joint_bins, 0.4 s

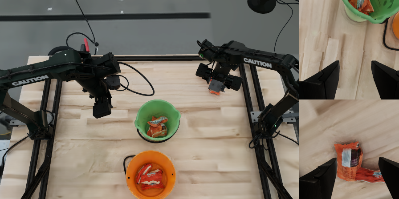R joints -43 92 61 -60 1 -108, 187 -267 79, -1 -3 -100, 43 90 -3, 50. L joints 15 85 85 -75 9 3, 51 157 231, -9 -31 -95, -98 -16 14, 36. Camera -288 21 1040, 39 0 -92, -1 -100 0

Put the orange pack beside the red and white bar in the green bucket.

115 131 119 141 127 109 159 128 128 128 128 128 128 115
